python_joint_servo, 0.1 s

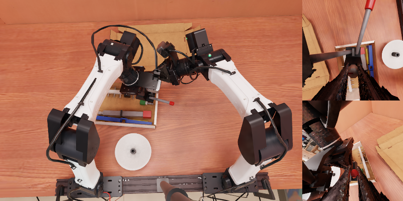R joints 17 107 83 -36 -59 -25, 366 15 210, 1 90 -44, 86 -22 -45, 13. L joints -21 111 97 -75 21 84, 327 63 158, -11 -34 -94, -97 26 2, 20. Camera 38 30 885, 33 0 -95, -3 -100 -1
right.servo_j([0.304, 1.863, 1.449, -0.631, -1.038, -0.436])
right.gripper.move(0.013)
left.servo_j([-0.362, 1.935, 1.697, -1.318, 0.363, 1.461])
left.gripper.move(0.020)

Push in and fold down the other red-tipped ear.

right.servo_j([0.312, 1.839, 1.385, -0.603, -1.010, -0.448])
right.gripper.move(0.010)
left.servo_j([-0.361, 1.930, 1.692, -1.311, 0.375, 1.461])
left.gripper.move(0.000)
